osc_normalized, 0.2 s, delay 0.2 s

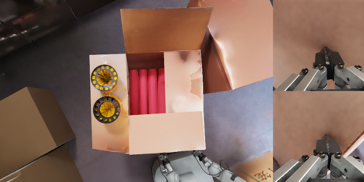R 296 -87 426, 84 39 -38, 52 -79 32, 0. L 342 169 427, 92 12 -38, 28 -87 40, 0. Camera 723 268 1794, 8 -2 -100, -24 -97 0

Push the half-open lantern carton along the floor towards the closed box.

[0.007, 0.003, 0.003, 0.000, 0.000, 0.000, 1.00, 0.007, 0.011, 0.009, -0.004, -0.004, 0.002, 1.00]
